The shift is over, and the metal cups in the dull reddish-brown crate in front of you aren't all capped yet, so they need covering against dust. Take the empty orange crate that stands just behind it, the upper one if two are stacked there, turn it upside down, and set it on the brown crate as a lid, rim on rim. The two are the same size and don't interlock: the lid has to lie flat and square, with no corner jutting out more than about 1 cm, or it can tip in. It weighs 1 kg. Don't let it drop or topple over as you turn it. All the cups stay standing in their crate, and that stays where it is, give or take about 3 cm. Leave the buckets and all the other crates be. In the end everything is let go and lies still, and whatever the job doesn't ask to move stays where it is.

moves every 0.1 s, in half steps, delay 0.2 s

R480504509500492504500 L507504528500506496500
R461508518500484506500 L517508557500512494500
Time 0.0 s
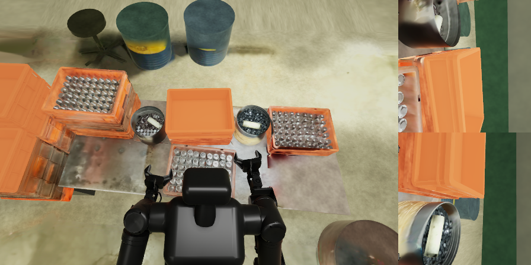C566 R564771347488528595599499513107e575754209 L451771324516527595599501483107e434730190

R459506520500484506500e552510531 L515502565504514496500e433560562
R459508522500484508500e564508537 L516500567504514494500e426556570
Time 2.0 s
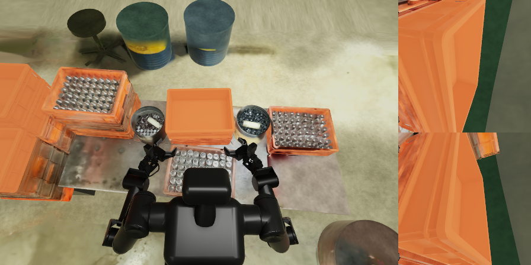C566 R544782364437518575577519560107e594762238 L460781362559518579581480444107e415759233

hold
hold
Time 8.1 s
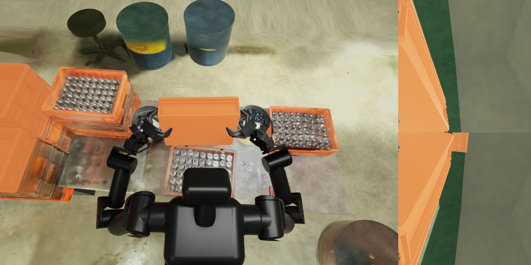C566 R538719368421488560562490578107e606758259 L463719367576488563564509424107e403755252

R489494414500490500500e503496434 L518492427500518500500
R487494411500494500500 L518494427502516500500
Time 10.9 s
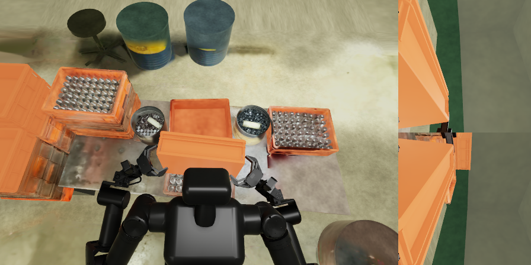C566 R540723314424492564565494576107e597727195 L465723322587492548549505413107e410742211

R485486489502494502500 L517488485502508498500
R485484489504494502500 L519488485502508498500
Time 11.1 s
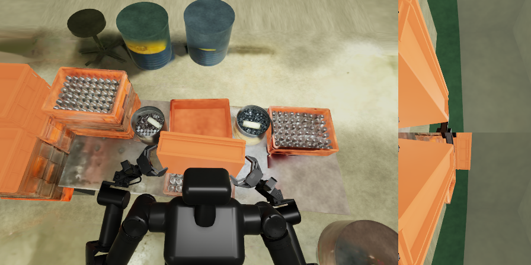C566 R540723314424492564565494576107e597727195 L465723322587492548549505413107e410742211

R485484491504494502500 L519488485504508500500
R485484491504494502500 L519488485504508500500
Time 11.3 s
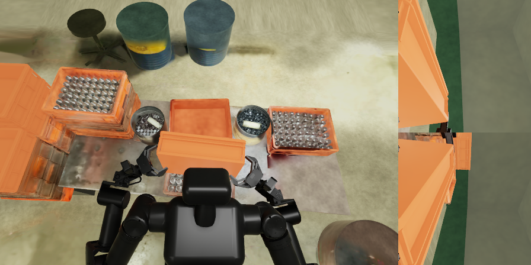C566 R540723314424492564565494576107e597727195 L465723322587492548549505413107e410742211

R485486489504494502500 L519486485504508498500
R485486489502494502500 L519486485502508498500
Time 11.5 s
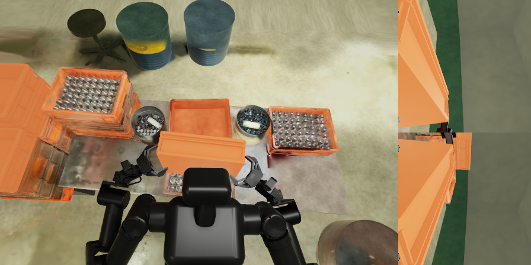C566 R540723314424492564565494576107e597727195 L465723322587492548549505413107e410742211

R485486489502494502500 L517488485502508498500
R485486489504494500500 L519488483504508498500
R485484489504494500500 L519486483504508498500
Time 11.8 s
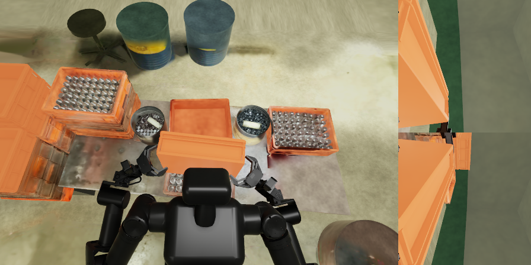C566 R540723314424492564565495576107e597727195 L465723323587492548549505413107e410742211

R487484489504494502500 L517488483502508498500
R485484489504494502500 L517488483502508498500
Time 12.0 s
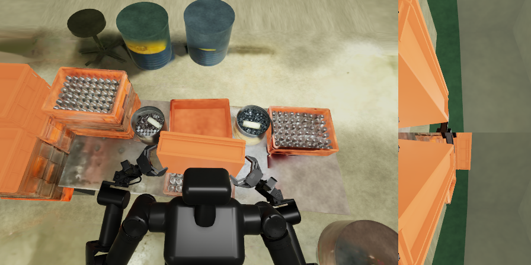C566 R540723314424492564565494576107e597727195 L465723322587492548549505413107e410742211

R485486489502494502500 L519488485502508498500
R485486489502494502500 L519488485502508500500
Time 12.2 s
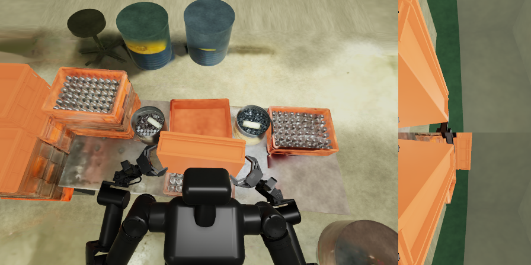C566 R540723314424492564565494576107e597727195 L465723322587492548549505413107e410742211

R485486489502494502500 L517488485504508500500
R485484489504494502500 L517486485504506498500
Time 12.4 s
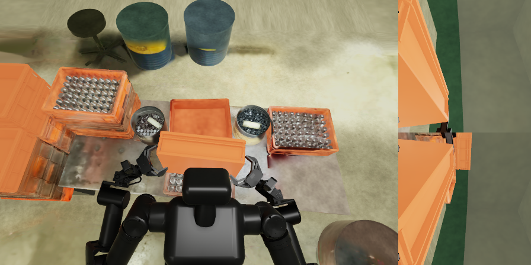C566 R540723314424492564565494576107e597727195 L465723322587492548549505413107e410742211

R485484489504494502500 L519486485504506498500
R485486489504494502500 L519488485502508498500
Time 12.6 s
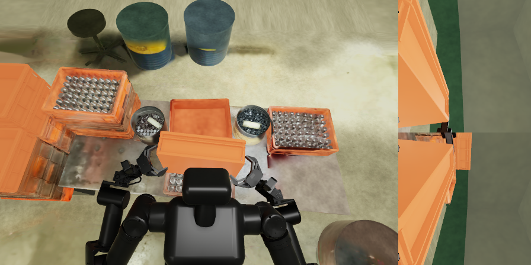C566 R540723314424492564565494576107e597727195 L465723322587492548549505413107e410742211

R485486491504494502500 L517488485502508498500
R487486491502494502500 L517488483502508498500
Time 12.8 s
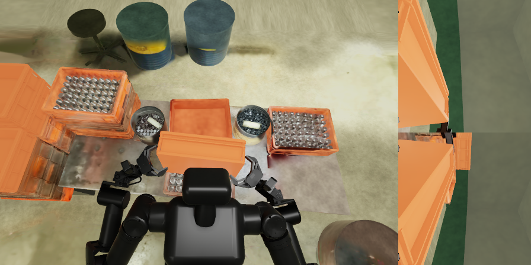C566 R540723314424492564565494576107e597727195 L465723322587492549549505413107e410742211

R485486489502494502500 L517488483504508498500
R485486489504494500500 L517488485504508498500
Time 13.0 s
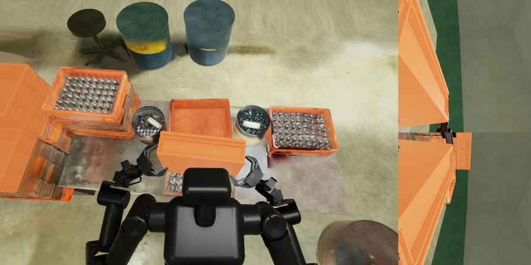C566 R540723314424492564565494576107e597727195 L465723322587492548549505413107e410742211

R485484489504494500500 L517488485502506498500
R485484489504494502500 L517488485502506500500
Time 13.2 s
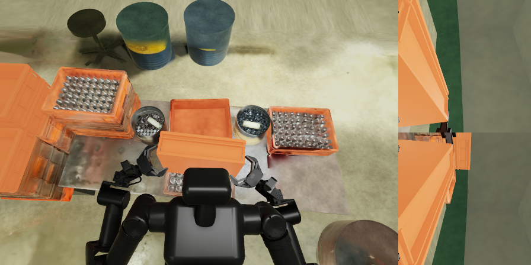C566 R540723314424492565565494576107e597727195 L465723322587492548549505413107e411742211

R485484489504494502500 L517488485502508500500
R485486489504494502500 L517488485504508498500
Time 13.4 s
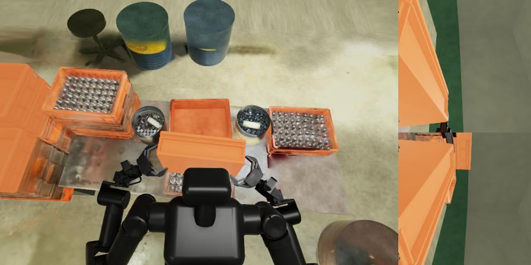C566 R540723314424492564565494576107e597727195 L465723322587492548549505413107e410742211

R485486489502494502500 L517488485504508498500
R485486489502494502500 L519488485502508498500
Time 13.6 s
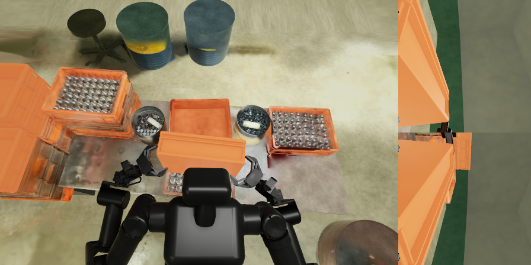C566 R540723314424492564565494576107e597727195 L465723322587492548549505413107e410741211

R487486489502494502500 L519488485502508498500
R487484489504494502500 L519486485504508498500
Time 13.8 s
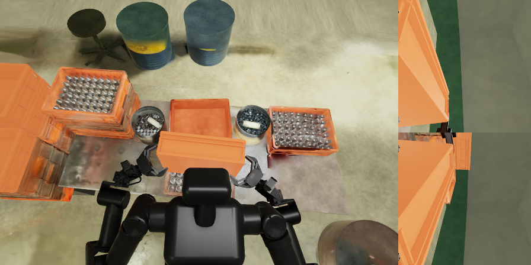C566 R540723314424492564565494576107e597727195 L465723322587492548549505413107e410741211

R485486491504494500500 L519486485504508498500
R485486491504494500500 L517486485504508498500
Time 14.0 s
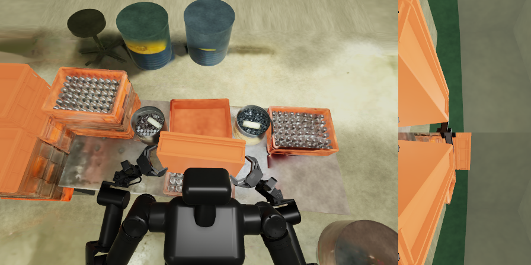C566 R540723314424492564565495576107e597727195 L465723322587492548549505413107e410742211

R485486489504494500500 L517488485502508498500
R485486489504494502500 L519488485502508498500
R485484489504494502500 L519488485504508498500
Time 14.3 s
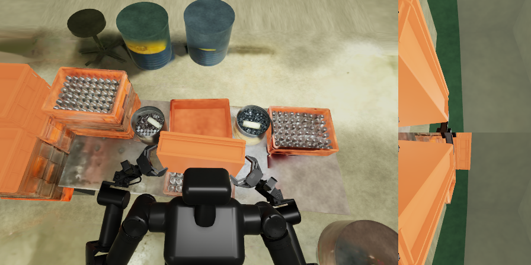C566 R540723314424492565565494576107e597727195 L465723322587492548549505413107e410742211

R485486489504494502500 L517488485504508498500
R485486489502494502500 L517488485502508498500
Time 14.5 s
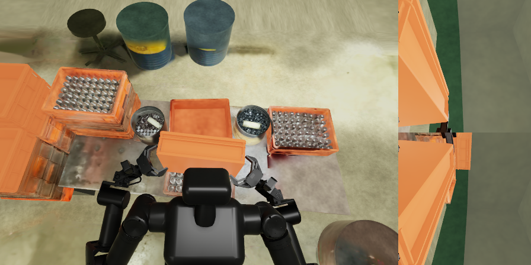C566 R540723314424492565565494576107e597727195 L465723322587492548549505413107e410742211

R485486489502494502500 L519488485502508500500
R485486489504494502500 L519488485504508500500
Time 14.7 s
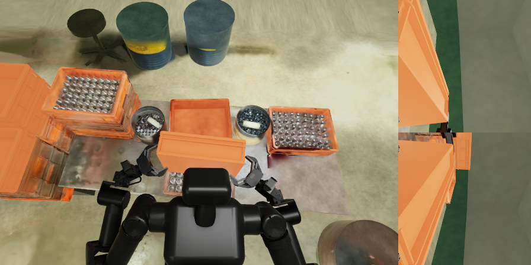C566 R540723314424492565565494576107e597727195 L465723322587492548549505413107e410742211

R487484489504494502500 L519486485504506498500
R487484489504494502500 L519486485504508498500
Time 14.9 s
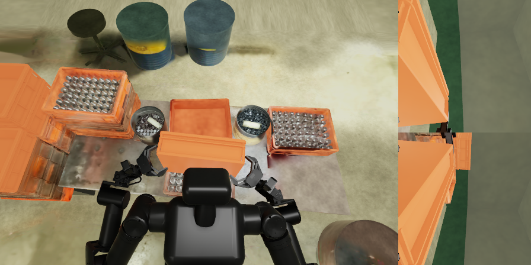C566 R540723314424492565565494576107e597727195 L465723322587492548549505413107e410742211

R485486491502494500500 L519486483502508498500
R485486491502494500500 L517486483502508498500
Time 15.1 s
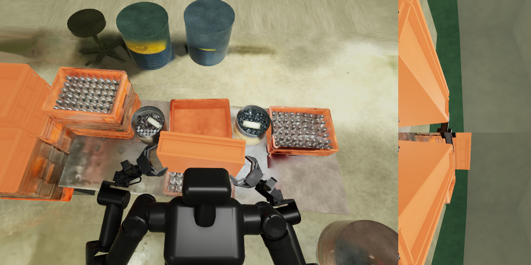C566 R540723314424492565565494576107e597727195 L465723322587492548549505413107e410742211

R485486489504494502500 L517488485504508498500
R487484489504494502500 L519488485504508500500
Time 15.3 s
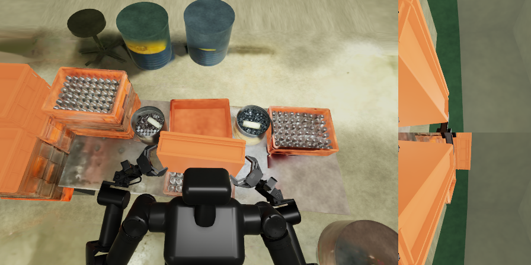C566 R540723314424493565565495576107e597727195 L465723322587492548549505413107e410742211

R487486489504494502500 L519488485502508500500
R487486489504494502500 L519488485502508498500
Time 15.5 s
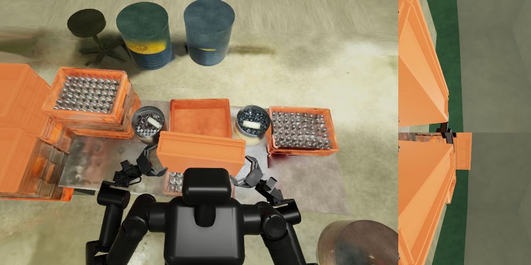C566 R540723314424492565565494576107e597727195 L465723322587492548549505413107e410742211

R485486489502494502500 L519486485504508498500
R485488491502494502500 L517486485504506498500
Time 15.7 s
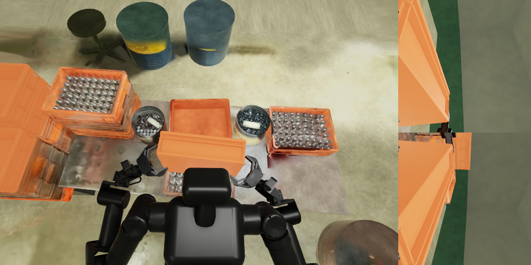C566 R540723314424492564565494576107e597727195 L465723322587493548549505413107e410742211

R485488491502494500500 L517486485504506498500
R485486489504494500500 L517488485504508498500
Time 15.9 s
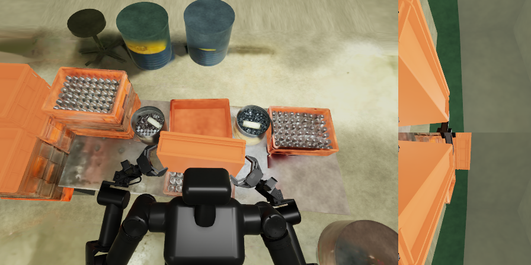C566 R540723314424492565565494576107e597727195 L465723322587492548549505413107e410742211

R485484489504494502500 L519488485502508498500
R487484489504494502500 L519488485502508498500
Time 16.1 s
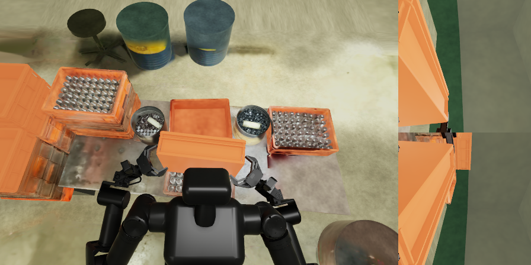C566 R540723314424493564565494576107e597727195 L465723322587492548549505413107e411742211

R487484489504494502500 L519488485502508500500
R485484489504494502500 L519488485504508500500
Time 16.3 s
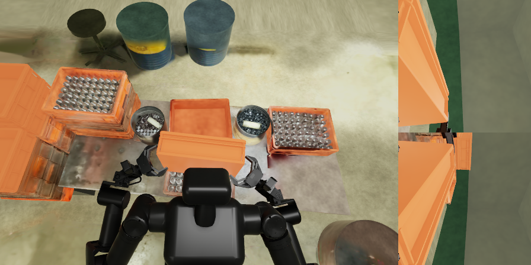C566 R540723314424493564565494576107e597727195 L465723322587492548549505413107e410742211

R485486489502494502500 L517486483504508498500
R485486489502494502500 L517486483504508498500
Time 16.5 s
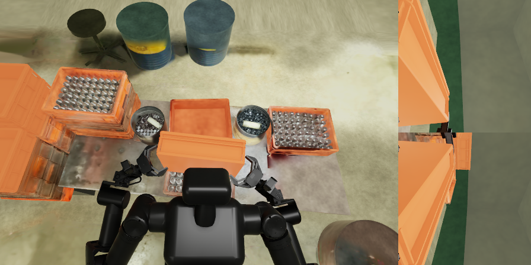C566 R540723314424492564565494576107e597727195 L465723322587492548549505413107e410742211

R491490490504494502500 L523492483502506498500
R497494490504492502500 L527498483502506498500
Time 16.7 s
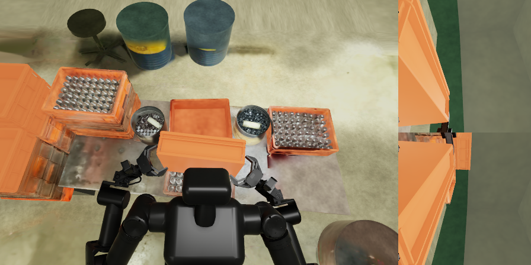C566 R540723314424492564565494576107e597727195 L465723322587492548549505413107e410742211

R495500490502492502500 L525502485502506498500
R491502490504494500500 L521502485504506498500
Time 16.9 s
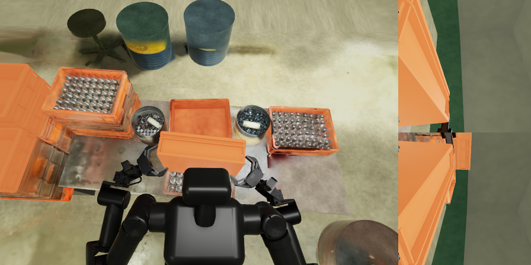C566 R541724314424492564565494576107e597727195 L465723322587493549549505413107e411742211

R487500489504494500500e516492505 L517502487504506498500
R485498491502494502500e520492507 L515502487502508498500e494494498
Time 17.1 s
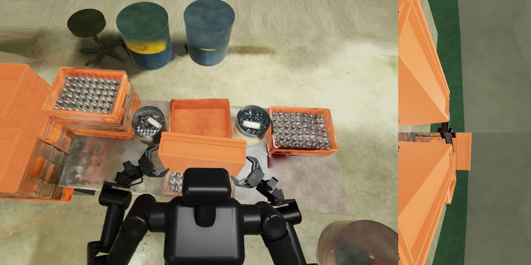C566 R542725314423492564564494576107e598727195 L466725322587493549549506413107e412742210

R487490517492494502500 L517490513492508498500e462496532
R490478545484494503500 L520478541484506499500
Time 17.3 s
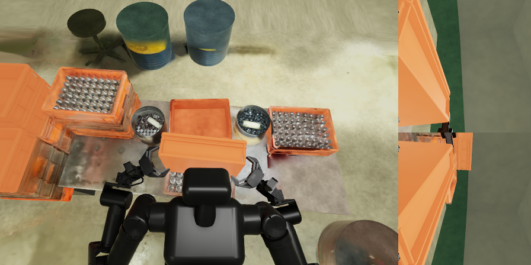C566 R541726314423492564564494576107e600727196 L466726322587492549549506413107e411742211

R493478556484492501500 L523478555482508503500
R493480560482492499500 L523482557480508503500
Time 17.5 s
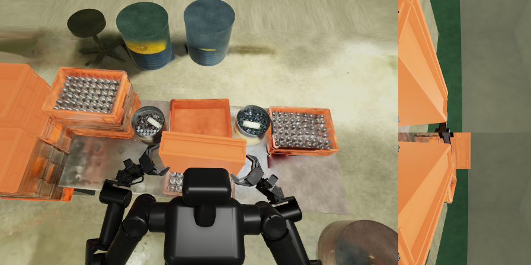C566 R542725320424495565565501576107e605729201 L467725328587494550550499413107e406742217

R490484547486494499500e573506586 L522486541484508505500
R492490546486494499500e569494589 L522492541484508503500
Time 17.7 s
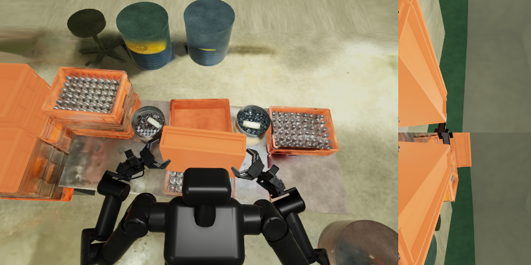C566 R543723327424499564564508576107e612732210 L467723335587499550550492413107e399742225

R493492554482494501500 L523494553480508501500
R493496554482494499500 L523496553480508503500e449468597
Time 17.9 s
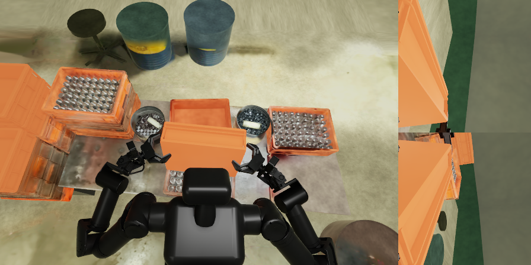C566 R543723333424502565564513575107e619732220 L468723340587503550550488414107e394741235

R493500554482494501500 L523502551480508503500
R493504558480494503500 L523506555478508501500
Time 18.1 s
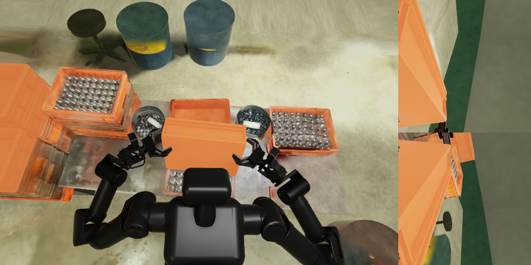C566 R544723339424507564564518574107e625731229 L469723347587507549549481415107e389738244

R493506554480494501500 L523508551478508501500
R493512554478494501500 L523514549478506503500
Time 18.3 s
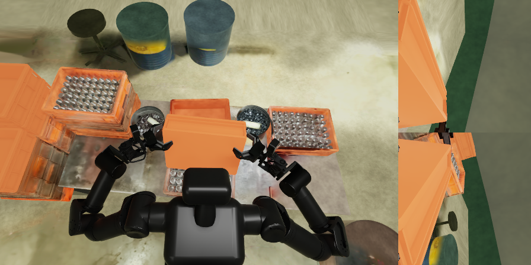C566 R544723345424510564564523573107e629729236 L469723353587510548549477416107e386735251

R493516556478494501500 L523518551478506503500
R493518552478494501500 L522520547478508501500
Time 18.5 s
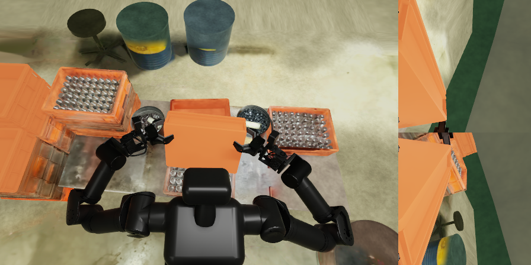C566 R545724352423514563564529571107e633725246 L470724360587514548549471418107e384732260

R493524550476494501500 L522524547476508501500
R493532550474494501500 L523530549472506501500
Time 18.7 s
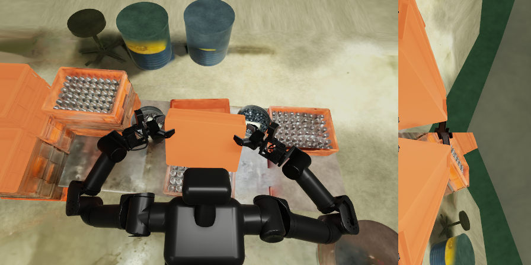C566 R546726360423519561563537568107e636716256 L471726368587519546550464421107e384729270

R494528540478494501500e483534557 L524526539476506499500
R488530505476496505500 L518532501474506499500
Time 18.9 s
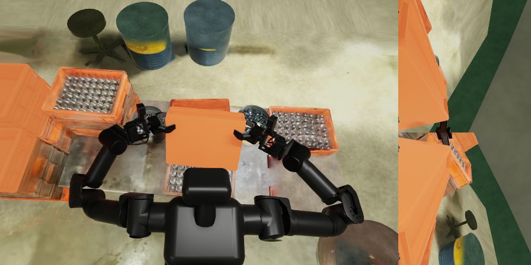C566 R546728365423523559563542566107e637713262 L471729372587524544550459424107e385729275

R484538471470498508500 L514542465468504500500
R484534465478496505500 L514536463476506499500
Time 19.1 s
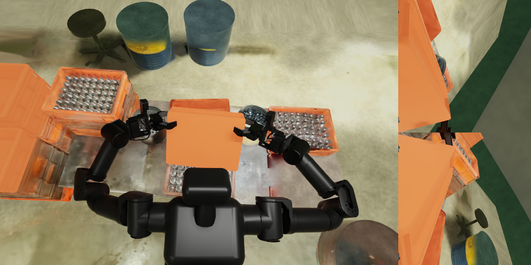C566 R547733369422529556562549561107e636715267 L472733376586529541550451429107e387729281

R483530453482496503500 L513532451482506497500
R481530437478496505500 L511530435480504497500
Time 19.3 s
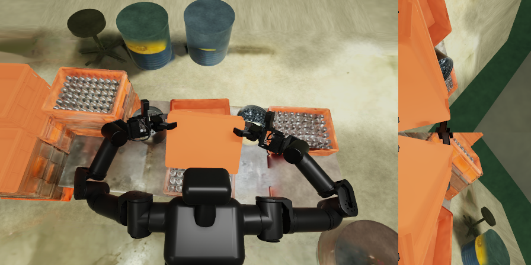C566 R546737366422533553562555556107e636714266 L471738373586534538551445434107e387729281

R480538431478494505500 L510538427476506499500
R480540431478494505500 L510540427476506499500
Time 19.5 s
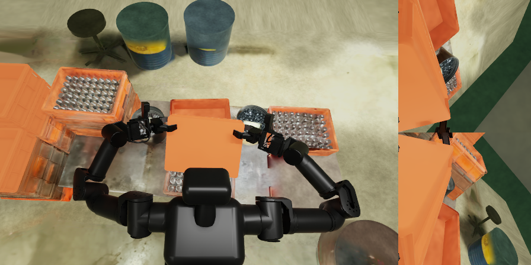C566 R546740361422536551562559552107e637711264 L471741369586536537551441438107e386728279

R480540427476496505500 L510540427476506497500
R480538429476496505500 L510540429478506497500
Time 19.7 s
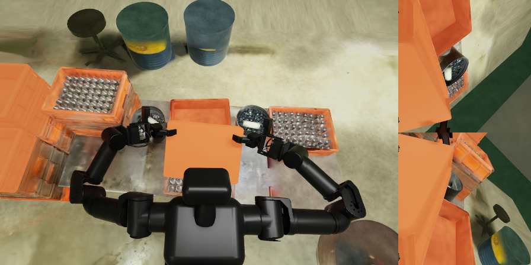C566 R546744356422539549561563548107e639703263 L470745363585540533552437442107e384727275

R481550437474494503500 L511546437476506497500
R481550449474494505500 L513548447474504497500
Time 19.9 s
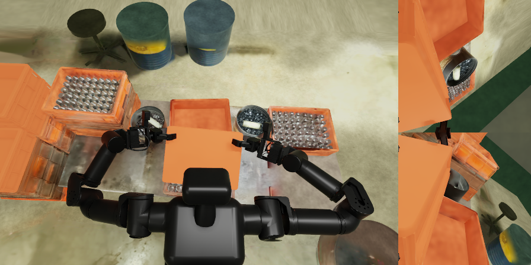C566 R545748350422542546561567542107e639695264 L470750358585543530552433447107e383726273

R484538463478496507500 L514540457476504497500
R485516477488498507500e499556484 L514518469486504495500
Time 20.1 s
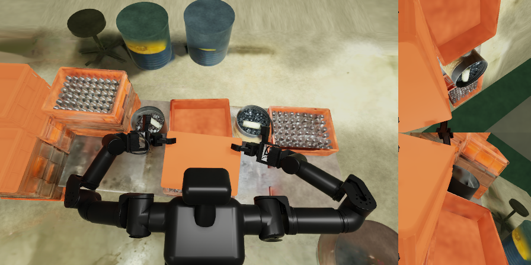C566 R544755345421547541561571536107e639696263 L469756353585547526553429453107e382726271

R486510493490498507500e491580484 L515512487488504495500
R488512503490498507500 L518514495488504495500
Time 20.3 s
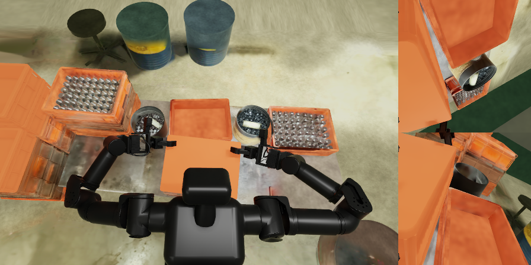C566 R544758343421548538560573533107e639703262 L469759351584548524554427457107e382726271

R489506511492498508500 L518512501490504495500
R488500509494498508500 L518504501492504494500
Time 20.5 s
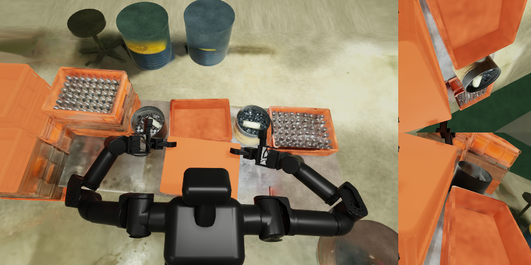C566 R544762343421550536560574529107e638710261 L469762351584550521554426460107e383727272

R488498507496500506500 L518502499494502494500
R488498505496500506500 L518500497494502492500
